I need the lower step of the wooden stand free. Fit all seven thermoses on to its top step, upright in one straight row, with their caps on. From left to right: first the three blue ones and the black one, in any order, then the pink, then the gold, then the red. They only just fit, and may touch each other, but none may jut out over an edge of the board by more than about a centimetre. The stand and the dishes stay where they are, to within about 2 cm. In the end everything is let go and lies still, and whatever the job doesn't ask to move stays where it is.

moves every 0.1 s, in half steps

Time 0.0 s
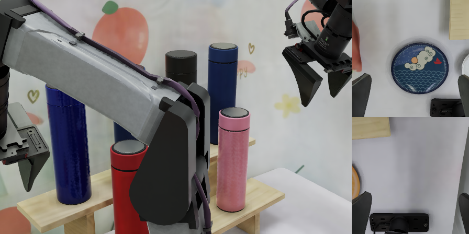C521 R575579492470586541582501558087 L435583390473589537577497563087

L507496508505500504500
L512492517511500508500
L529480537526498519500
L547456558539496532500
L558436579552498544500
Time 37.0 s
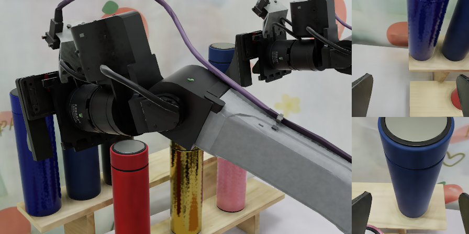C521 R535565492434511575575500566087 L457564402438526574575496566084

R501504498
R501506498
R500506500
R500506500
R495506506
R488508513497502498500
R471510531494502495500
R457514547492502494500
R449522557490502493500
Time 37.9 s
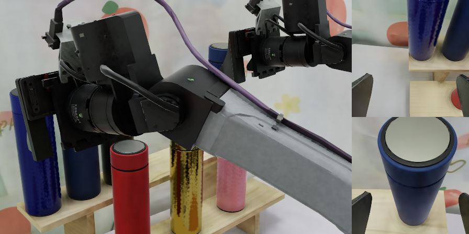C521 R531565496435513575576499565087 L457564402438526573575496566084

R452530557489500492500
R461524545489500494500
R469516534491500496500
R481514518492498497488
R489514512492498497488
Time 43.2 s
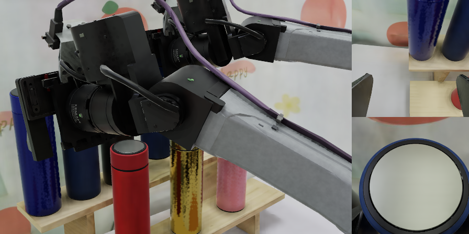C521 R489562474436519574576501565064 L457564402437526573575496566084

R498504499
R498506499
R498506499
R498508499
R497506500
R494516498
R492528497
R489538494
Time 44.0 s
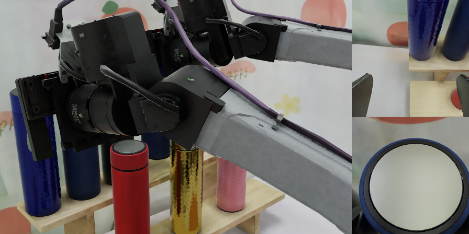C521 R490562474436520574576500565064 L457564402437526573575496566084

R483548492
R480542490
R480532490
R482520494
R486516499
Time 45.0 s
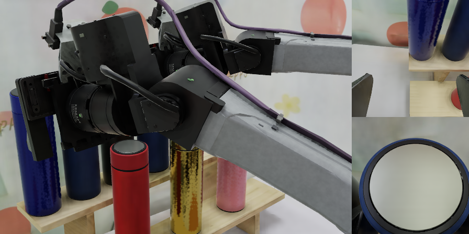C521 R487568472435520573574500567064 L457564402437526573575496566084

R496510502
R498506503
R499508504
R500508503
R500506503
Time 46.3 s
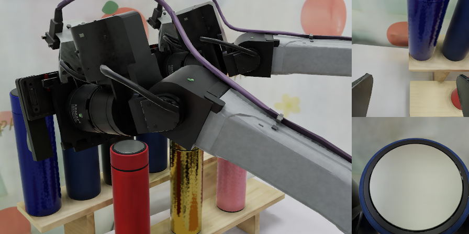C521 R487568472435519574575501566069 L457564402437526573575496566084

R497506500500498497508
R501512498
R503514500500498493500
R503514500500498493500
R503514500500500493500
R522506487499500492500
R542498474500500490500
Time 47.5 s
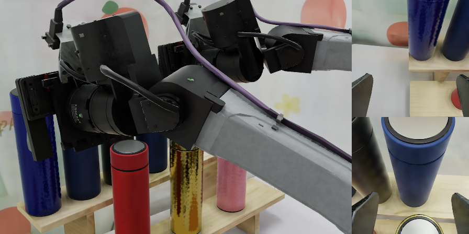C521 R498564458433519571573500569073 L457564402437526573575496566084

R657500471498508499500
R660520488497510498500
R656530490497508498500
R636550495501506498500
R618568504506506499500
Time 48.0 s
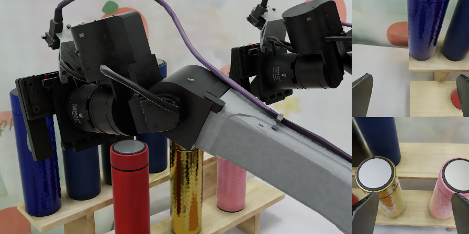C521 R530566452433518572574502568073 L457564402437526573575496566084

R588588514510506500506
R560590517511506506506
R537590521513504510508
R528586523515502514500
R521572526515502516507
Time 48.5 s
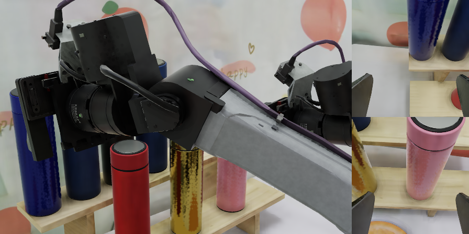C521 R542589455434515574574496567082 L457564402437526573575496566084

R518558526516502519500
R501528528508502516500
R487510530503500512500
R473488530497496510500
R468486523495492506500
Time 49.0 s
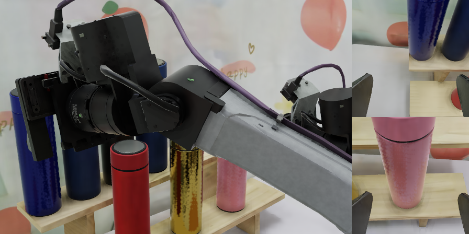C521 R544596462439508578579498562086 L457564402437526573575496566084

R470490510496488502500
R477482498498488506500
R483480492500490507500
R489476494501492508500
R489476494501492508500
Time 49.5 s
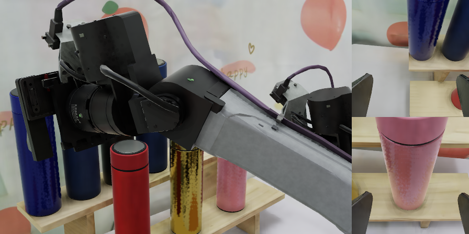C521 R541598463437511577577497564086 L457564402437526573575496566084

R492478494501492508500
R494480495501494508500
R497484498501498506500
R500488500
R500494500
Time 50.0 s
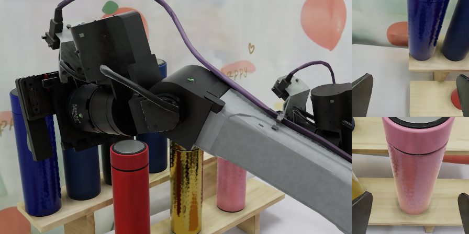C521 R540595463435509575575500566086 L457564402437526573575496566084

hold
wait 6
R494502508498500499500
R488502516497500498500
R471502535494498495500
R455502549490498493500
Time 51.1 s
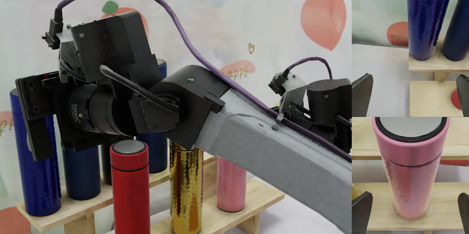C521 R539594465436510576576500564086 L457564402437526573575496566084

R446504552489496492500
R441506545488492493500
R451510531489492494500
R463502522491492498500
R477504510494494498489
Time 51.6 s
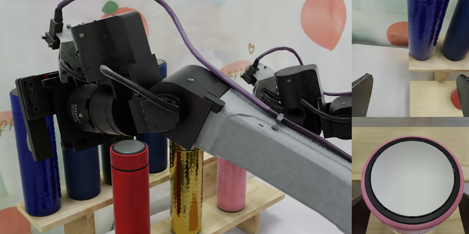C521 R530594476436518575576500565084 L457564402437526573575496566084

R486508505496496499489
R492510501497498498493
R494510501
R496510502
R496510502
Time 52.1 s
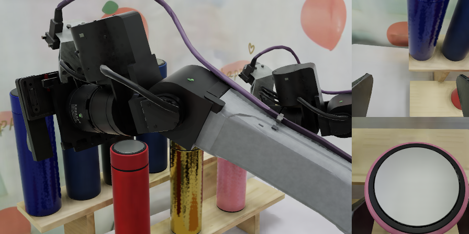C521 R529594476435519574575500566075 L457564402437526573575496566084

R496510502498500499460
R499506502497500500460
R499502502497500500460
R499502502497500500460
R500502500500500500460
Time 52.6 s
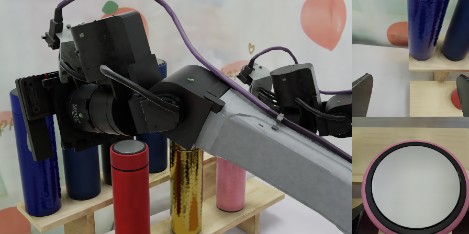C521 R529595476435519574575500566064 L457564402437526573575496566084

R501484498
R502466497
R506416495
R509368492
R509326492503502510490
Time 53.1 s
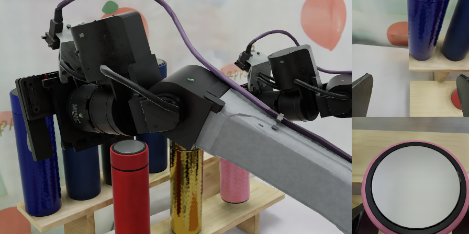C521 R529589476436524573575498567064 L457564402437526573575496566084

R511316488504502511490
R513340490504502505490
R514368488
R482408504
R453432519
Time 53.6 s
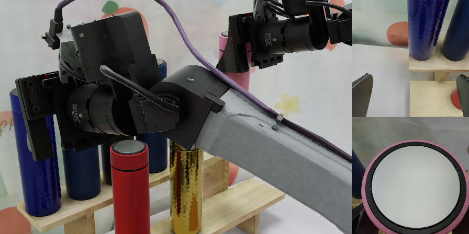C521 R526554476434519572574502567064 L457564402437526573575496566084

R421478528
R406512532
R428526523
R445512516506504512490
R464486511509504522490
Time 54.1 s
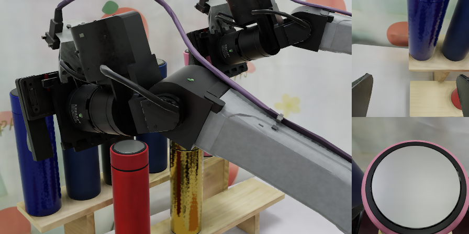C521 R512564480437530571574496567064 L457564402437526573575496566084

R471482508510504523490
R476478505509504522490
R482476504508504519490
R486470502510504517490
R489468502510504517490
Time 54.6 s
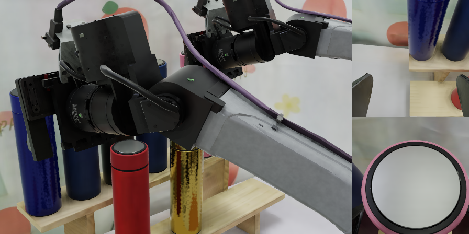C521 R510565481436526572574498567064 L457564402437526573575496566084

R490472503508504516490
R493472502509504514490
R496472502508504513490
R498472503506504512490
R502472504506504509490
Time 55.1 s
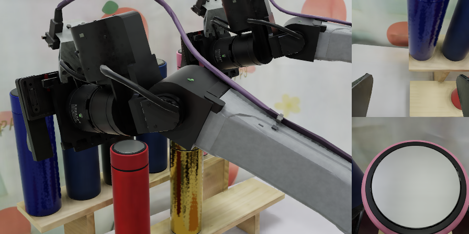C521 R508564481435522573574500567064 L457564402437526573575496566084

R505480504504504508490
R506486502
R506490499
R505494496
R505494496
R505494496
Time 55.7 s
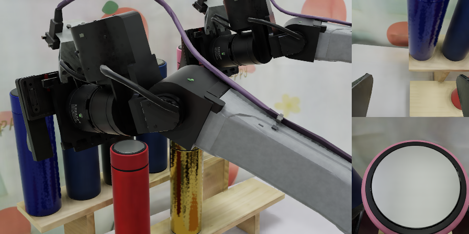C521 R508563482436520574576500566064 L457564402437526573575496566084

R504496498
R504498498
hold
R500504500
R498506499
R498506499
R498504499
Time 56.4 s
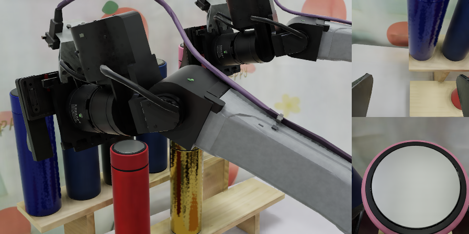C521 R509562481435519574576501566064 L457564402437526573575496566084

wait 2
R493508502
R488514503
R477526508
R467534510500498497490
R463536512
R461536515
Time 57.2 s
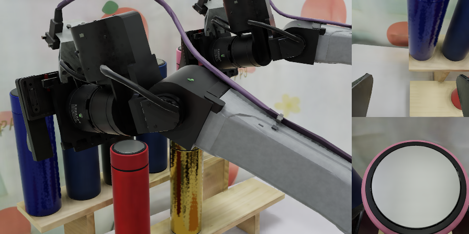C521 R507564482435519574576501566064 L457564402437526573575496566084

R464538515
R465538516
R472530514
R476524512
R478522509
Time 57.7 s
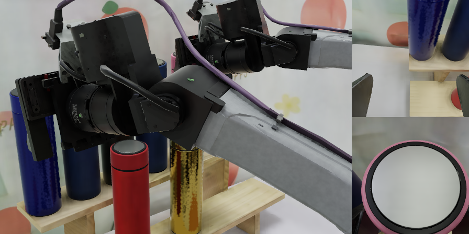C521 R505566483435519574576501566064 L457564402437526573575496566084

R480520510
R480522510
R482520507
R489514504
R496504502
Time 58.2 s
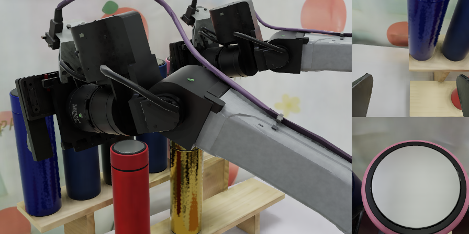C521 R502569483435520573575501566064 L457564402437526573575496566084

hold
hold
hold
hold
hold
R502502501500500500514
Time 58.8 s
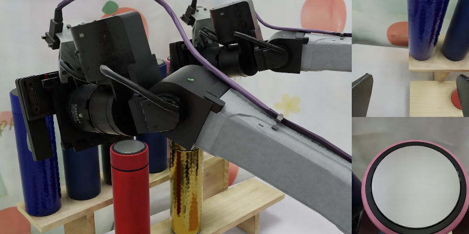C521 R502569483435520573575500567064 L457564402437526573575496566084

R502502501500500500507
R500502500500500500506
R504512498
R505518496496500492500
R505518496496500492500
R507518498496500492500
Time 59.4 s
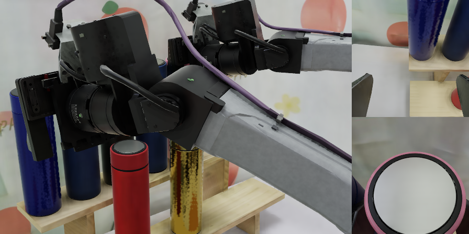C521 R502567484434516573575502566071 L457564402437526573575496566084

R526512482497500490500
R541502469497500490500
R560490447498500493500
R572472431
R586468407
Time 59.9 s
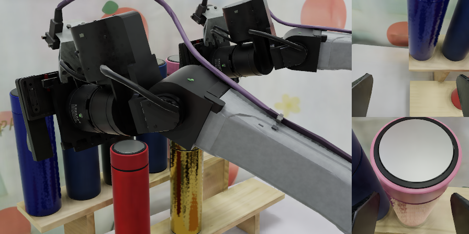C521 R508566476433520571572499569071 L457564402437526573575496566084

R593476397499508502500
R578504383496510502500
R560526380494514501500
R540570395496518502504
R526604412499522504500
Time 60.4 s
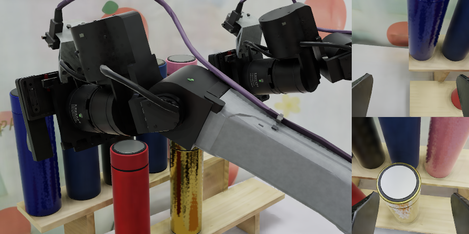C521 R517570448429521567569501573073 L457564402437526573575496566084

R523626442504524508509
R516614459506524519507
R510582477508520526510
R505556484508518529506
R493520500505516526500
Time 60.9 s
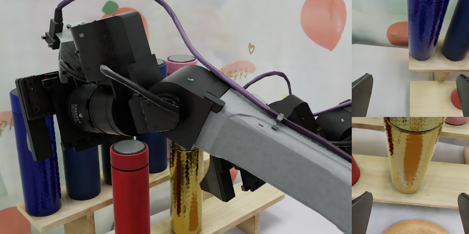C521 R520597439432518571572495570085 L457564402437526573575496566084

R480500513502514521500
R473482522499510514500
R471480528500508507500
R479480522502504504500
R480480507
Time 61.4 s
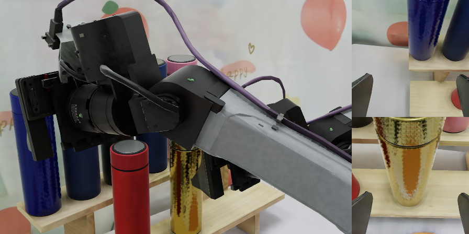C521 R517597442435515574575499566085 L457564402437526573575496566084

R485482496
R488484496
R490486497
R490486497
R491488498
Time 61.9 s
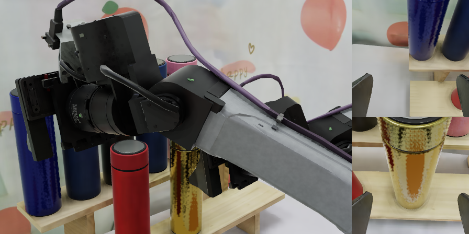C521 R516596442434514574574499567085 L457564402437526573575496566084

R494492498
R497496500
hold
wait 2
R494500508498502499500
R488500516
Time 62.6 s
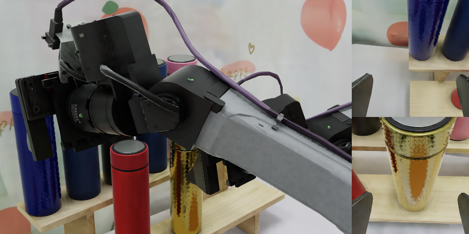C521 R515595443434513574575500567085 L457564402437526573575496566084

R472500534495502496500
R462502547494500495500
R454504551494498495500
R455508546493494492500
R461508531495494494500
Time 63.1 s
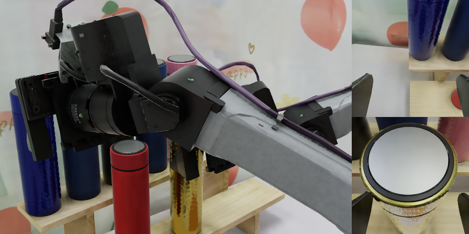C521 R507595453437517576577501564085 L457564402437526573575496566084

R469506521495492496500
R481506508497494498489
R492506501498496496489
R494502498498496499493
hold
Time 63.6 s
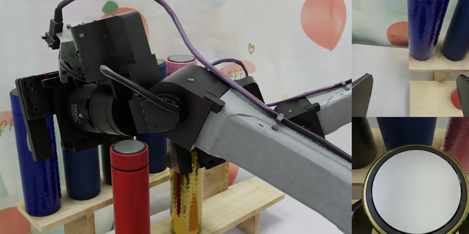C521 R504595455435519574575502566075 L457564402437526573575496566084

R501504498
R503504500
R503504500500500497460
R503504502500500497460
R503504500500500497460
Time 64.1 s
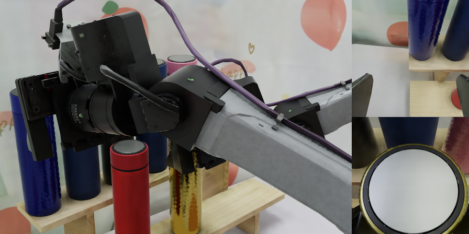C521 R504595455435519573575502566064 L457564402437526573575496566084

R503504500500500497460
R503504500501500498460
R504488498
R506472499
R508428496
R509384494
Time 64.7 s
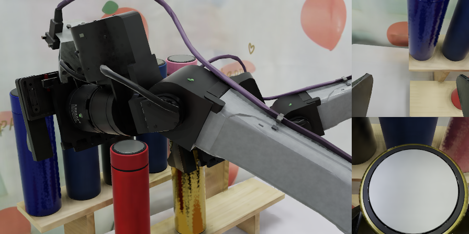C521 R504593455435523573574498567064 L457564402437526573575496566084

R510342493501502508490
R512324494500504513490
R518336493501504508490
R519358492
R528390509
